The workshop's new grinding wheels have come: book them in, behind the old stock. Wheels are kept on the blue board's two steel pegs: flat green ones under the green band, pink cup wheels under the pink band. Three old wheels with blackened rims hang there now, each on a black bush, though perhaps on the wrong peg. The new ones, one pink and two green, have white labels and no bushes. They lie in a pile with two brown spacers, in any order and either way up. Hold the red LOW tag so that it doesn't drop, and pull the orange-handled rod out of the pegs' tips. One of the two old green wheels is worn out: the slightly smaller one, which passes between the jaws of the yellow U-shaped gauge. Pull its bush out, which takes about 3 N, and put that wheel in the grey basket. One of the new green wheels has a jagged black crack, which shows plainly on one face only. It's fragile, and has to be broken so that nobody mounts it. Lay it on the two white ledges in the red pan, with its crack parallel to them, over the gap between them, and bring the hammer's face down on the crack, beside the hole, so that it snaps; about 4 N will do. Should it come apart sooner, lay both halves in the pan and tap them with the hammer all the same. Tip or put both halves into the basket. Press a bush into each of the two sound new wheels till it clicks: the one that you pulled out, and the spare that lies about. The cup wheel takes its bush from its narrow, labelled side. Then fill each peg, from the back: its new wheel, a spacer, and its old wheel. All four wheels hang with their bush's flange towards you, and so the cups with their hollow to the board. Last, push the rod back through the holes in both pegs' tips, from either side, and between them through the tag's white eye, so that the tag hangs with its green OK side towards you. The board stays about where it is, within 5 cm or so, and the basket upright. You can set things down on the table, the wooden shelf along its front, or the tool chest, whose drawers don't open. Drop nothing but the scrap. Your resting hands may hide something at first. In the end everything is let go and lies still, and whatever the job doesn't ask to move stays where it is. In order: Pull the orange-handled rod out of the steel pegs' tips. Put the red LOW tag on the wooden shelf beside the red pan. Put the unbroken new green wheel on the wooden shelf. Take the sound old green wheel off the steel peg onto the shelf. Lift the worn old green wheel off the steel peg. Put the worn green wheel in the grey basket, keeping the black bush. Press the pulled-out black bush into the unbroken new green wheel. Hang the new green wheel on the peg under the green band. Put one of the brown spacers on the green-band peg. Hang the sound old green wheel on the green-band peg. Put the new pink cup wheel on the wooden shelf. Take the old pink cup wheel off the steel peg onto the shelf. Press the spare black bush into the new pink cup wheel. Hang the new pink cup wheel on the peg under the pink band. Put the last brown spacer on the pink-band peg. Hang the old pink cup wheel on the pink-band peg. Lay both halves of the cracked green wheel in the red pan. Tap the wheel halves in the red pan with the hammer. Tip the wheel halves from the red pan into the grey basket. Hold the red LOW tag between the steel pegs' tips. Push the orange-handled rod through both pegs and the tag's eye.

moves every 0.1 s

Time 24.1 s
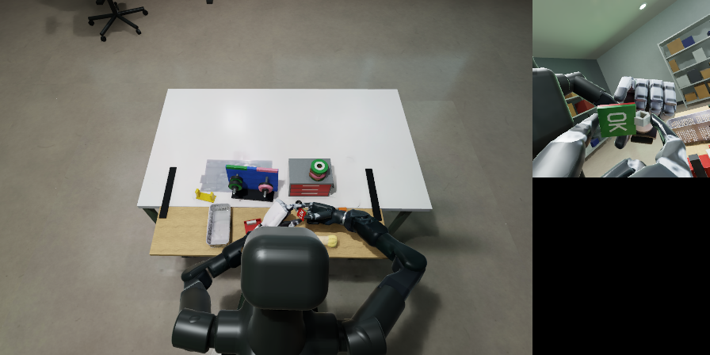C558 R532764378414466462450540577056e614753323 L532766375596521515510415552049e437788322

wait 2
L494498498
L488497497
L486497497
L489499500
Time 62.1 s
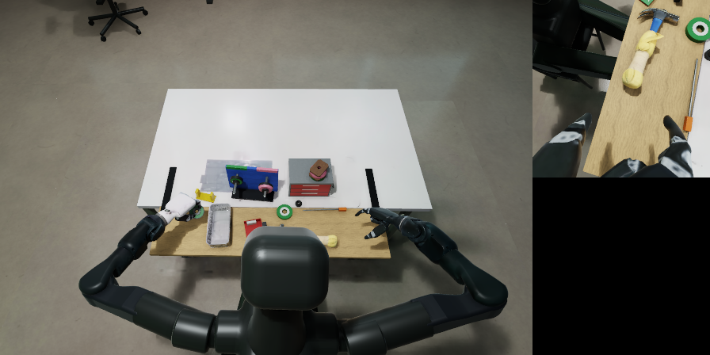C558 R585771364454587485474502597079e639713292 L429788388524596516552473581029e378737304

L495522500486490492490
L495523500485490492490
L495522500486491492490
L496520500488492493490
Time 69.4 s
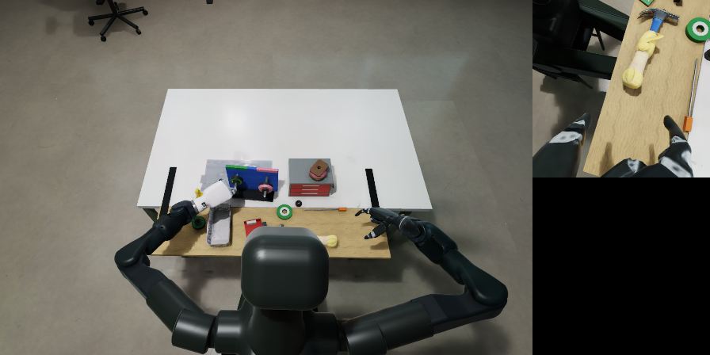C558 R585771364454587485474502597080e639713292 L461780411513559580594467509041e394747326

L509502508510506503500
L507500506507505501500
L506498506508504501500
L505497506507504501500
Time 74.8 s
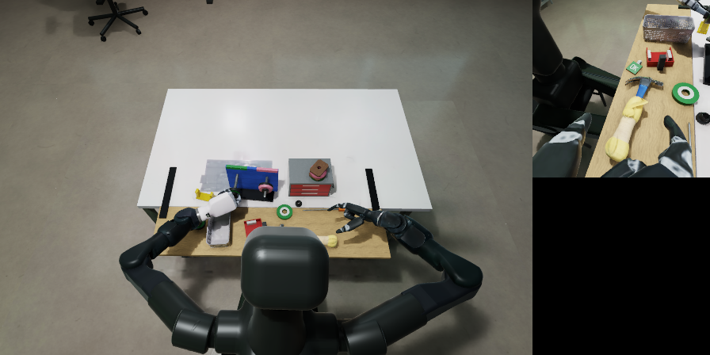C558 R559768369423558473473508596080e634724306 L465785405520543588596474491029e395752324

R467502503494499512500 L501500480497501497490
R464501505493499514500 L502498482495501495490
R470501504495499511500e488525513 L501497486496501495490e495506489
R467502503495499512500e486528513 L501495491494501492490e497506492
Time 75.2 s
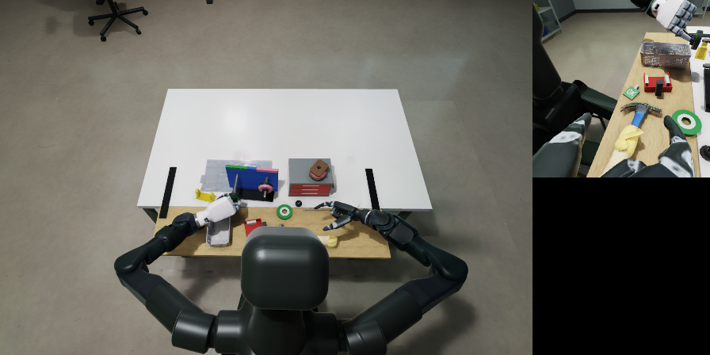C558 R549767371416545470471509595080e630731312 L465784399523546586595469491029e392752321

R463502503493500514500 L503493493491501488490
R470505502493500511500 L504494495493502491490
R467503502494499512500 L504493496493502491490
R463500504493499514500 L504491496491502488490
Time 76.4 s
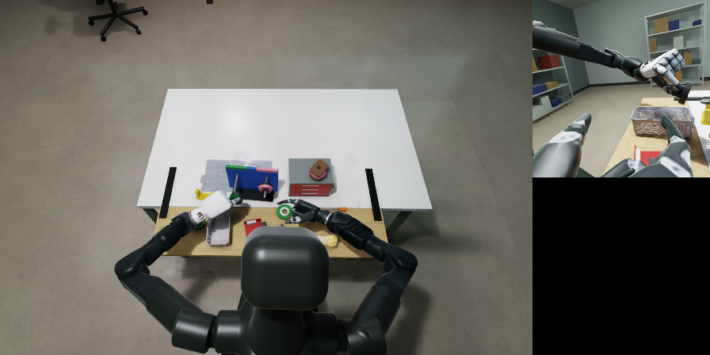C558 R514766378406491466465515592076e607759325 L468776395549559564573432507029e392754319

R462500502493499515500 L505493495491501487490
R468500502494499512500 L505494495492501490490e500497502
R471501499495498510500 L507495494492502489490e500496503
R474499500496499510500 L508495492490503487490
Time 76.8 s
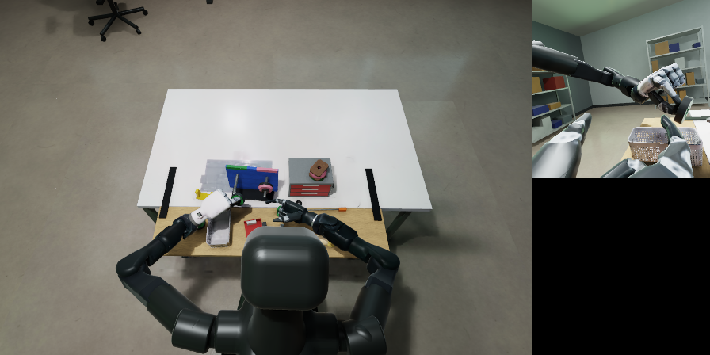C558 R503766380409475467463515591076e597767327 L470775393559559555561423517029e393755319

R483499501497500506500 L509492492489503484490
R491500498498499502500 L510492492488502484490
R497500499 L510494492488502484490
Re497506497 L510495490488503484490e502502502
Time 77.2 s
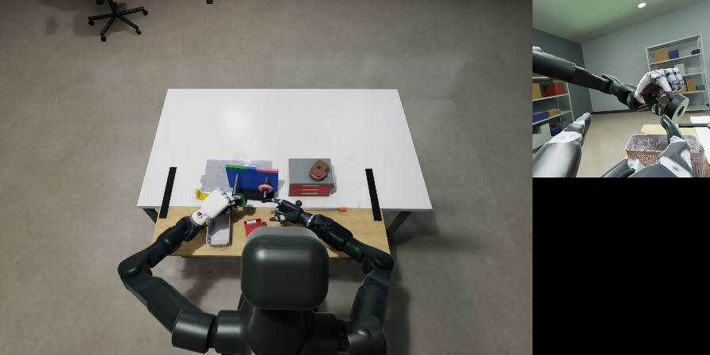C558 R501766381410472467462515591076e594769328 L472772391572553544543415530029e393757319

Re498506497 L510495490488503484490e502501502
L511496490488503485490
R499501498 L511492491489503484490
L511493490489503484490
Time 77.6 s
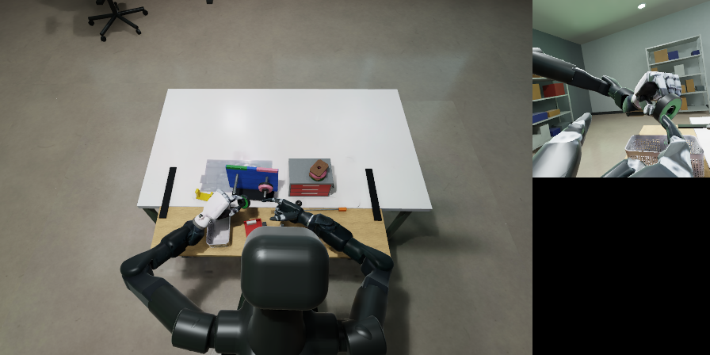C558 R501766381410471468462515591076e594770327 L476769388584543534526414544029e395759319

L510495490488502484490
L510494490488502484490
L511494490488503484490e503507498
L511494490488503484490e504507498
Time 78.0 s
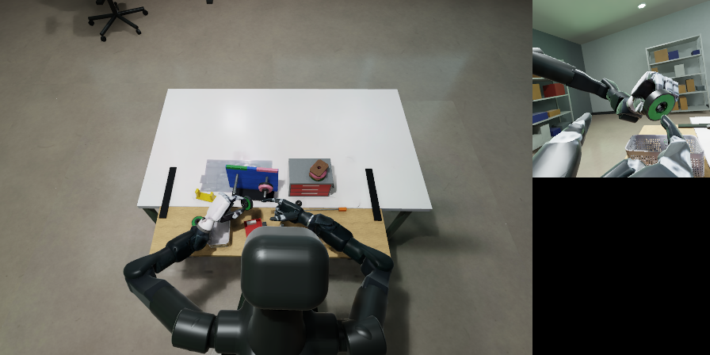C558 R501766381410471468462515591076e594770327 L479767386592530526509420559029e396762318

L511494490488503484490
L511493489488503484490
L510494489488503484490
L510495489488503484490
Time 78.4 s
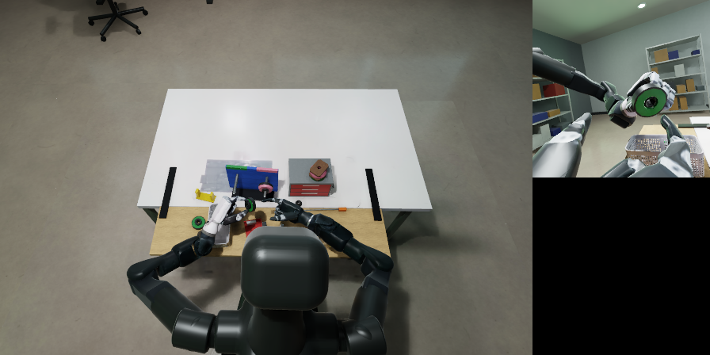C558 R501766381410471468462515591076e594770327 L482764383597514520495431573029e398766317

L511498489487502483490
L511499489488502483490e511524487
L510502489488502484490e512526485
L508503491489502485490
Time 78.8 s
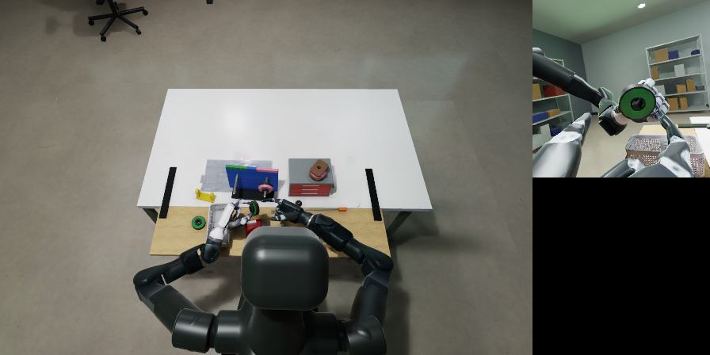C558 R501766381410471468462515591076e594770327 L485764379599496516484448584029e401773313

L506503493492501489490
L505501494493501490490
L505501494493501490490e511520485
L505501494493501490490e513522483
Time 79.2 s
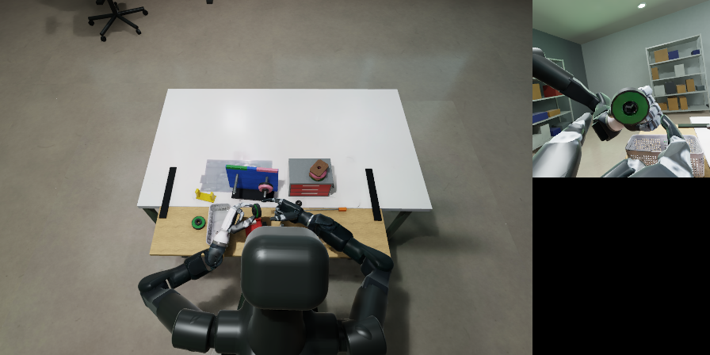C558 R501766381410471468462515591076e594770327 L488765377598486515480459589029e404779310

L504501495494500491490
L503501496495500493490
L502499497497501496490
L501499498e504507493
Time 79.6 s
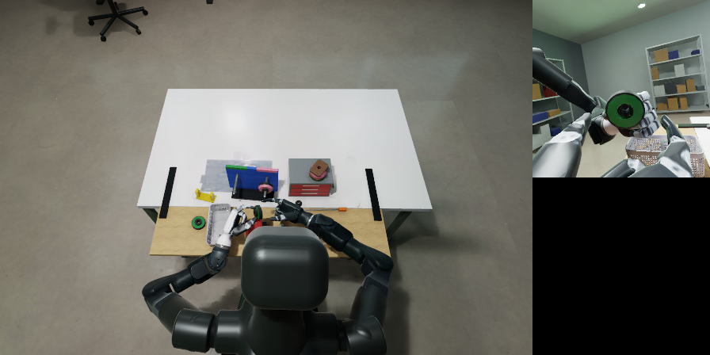C558 R501766381410471468462515591076e594770327 L489766376597480516478466591029e407783307

Le504506494
hold
hold
hold
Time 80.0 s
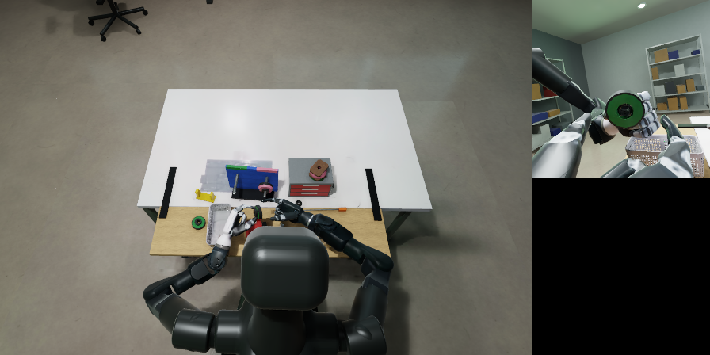C558 R501766381410471468462515591076e593770327 L489766376597479516478466591029e407784305

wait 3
R497500498
R495500497
R490500495500501499500
R488499495
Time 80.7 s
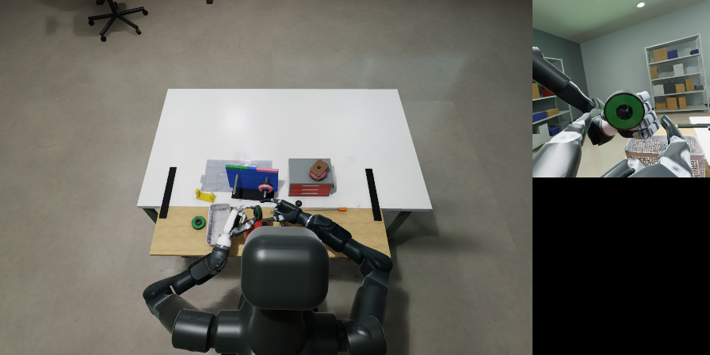C558 R499765380409472468463515592076e593770327 L489766376597479516478466592029e408784305

R490498494
R491498496
R492499497
R492499497
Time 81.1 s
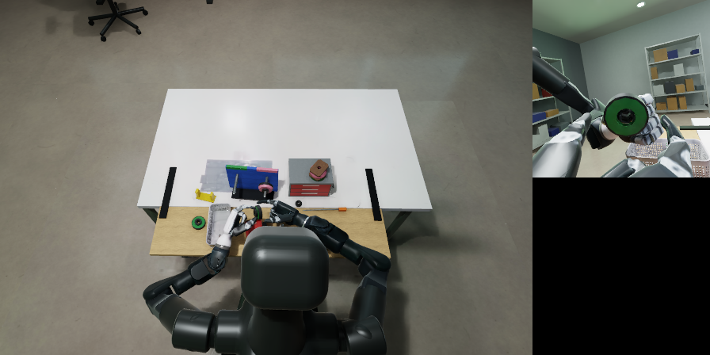C558 R496765378410472468463516592076e592771327 L489766376597479516478466591029e408784305

R493498497
R493498498501501499500
R494498499
R496498499500500500460
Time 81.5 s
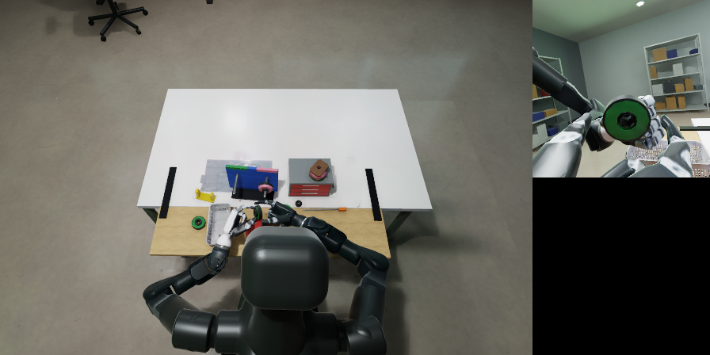C558 R494764378409472469464515592064e591771327 L489766376597479516478466592029e408784305

R498499500500500500460
R499500500500500500460
R499500499500500500460
R499500499500500500460
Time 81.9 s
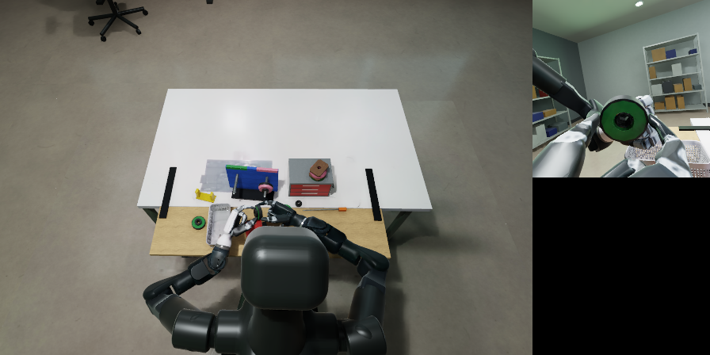C558 R494764378409472469464516592053e591771327 L489766376597479515478466592029e408784305

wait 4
R500500500 L499500500
R501501500 L498500500
R504501501 L495499498
R507502503 L492498497e501507486
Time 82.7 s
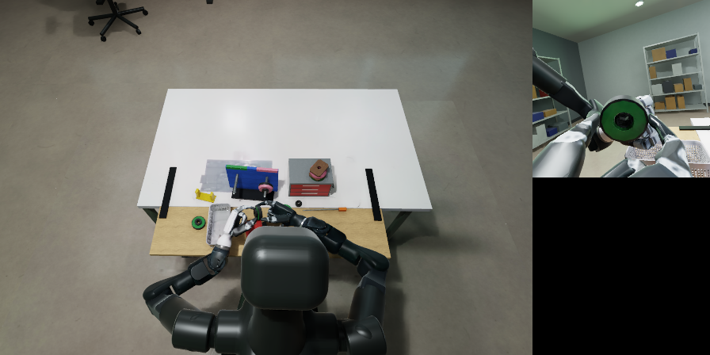C558 R494764378409472469464516592053e591771327 L489766376597479515478466592029e407784305

R510502504 L492498497e502509484
R510502505 L488498499
R511503506 L489498499
R509501505 L494499498
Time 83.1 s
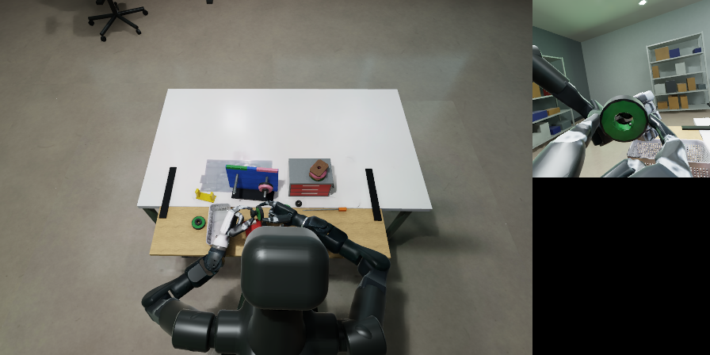C558 R495765377410473467462515591053e591771327 L485765375596479516478466591029e407786300

R509501505 L495500497e503507488
R509501505 L494499497e505509486
R507501505 L494500499
R505500504 L499501498
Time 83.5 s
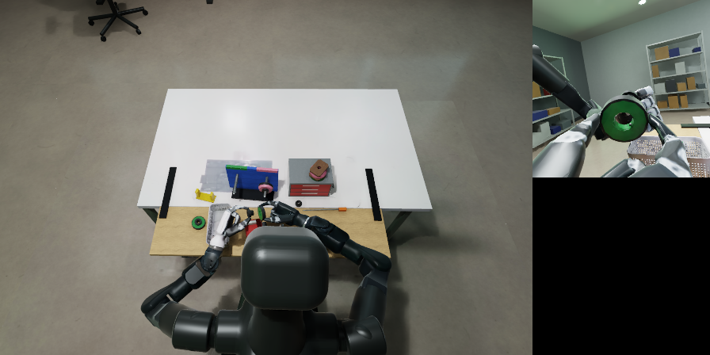C558 R496765378410473467462515591053e592771327 L482764375596479516477466591029e407787297

R504499503 L502502498
R504499503 L502501499
R504499503 L502501499
R503499503 L502501499
R502499503
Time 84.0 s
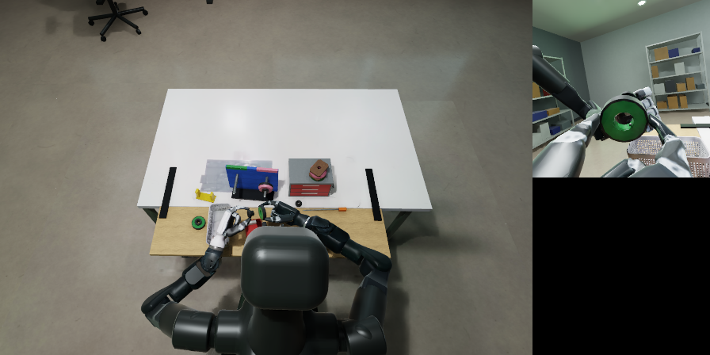C558 R497765378409473468463516591053e593771327 L483764374596479516477466591029e407787297

R502499502
hold
hold
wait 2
R491504498501501497490 L489496502
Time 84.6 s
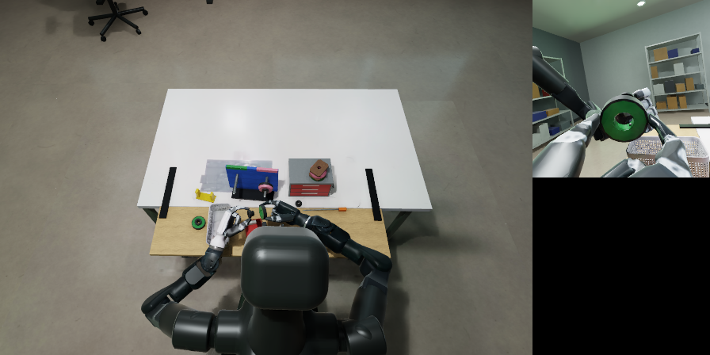C558 R497765379409473469464516592053e592771327 L483764374596479516478467592029e407787296

R482508496503503495490 L479493504
R473512494504504492490 L468489506e488493491
R467514490504504491490 L463486508e488493489
R465514489505504491490 L460487509
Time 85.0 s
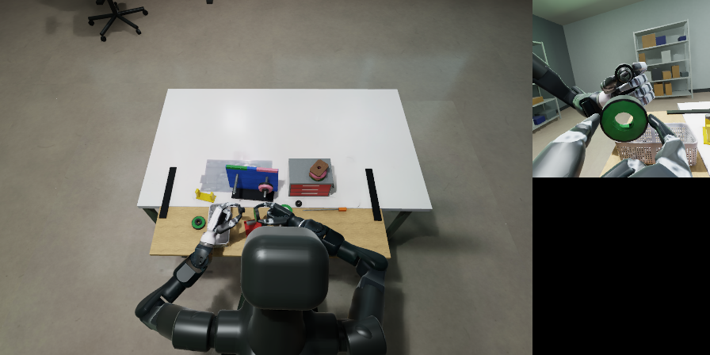C558 R491771379405483475472515595053e590772327 L475760376597478514479467592029e404785294

R476506492504502495490 L473493506
R475506492503502495490 L474492505e495498493
R471511493504504492490 L469489506e496499491
R466514491505505490490 L461488509
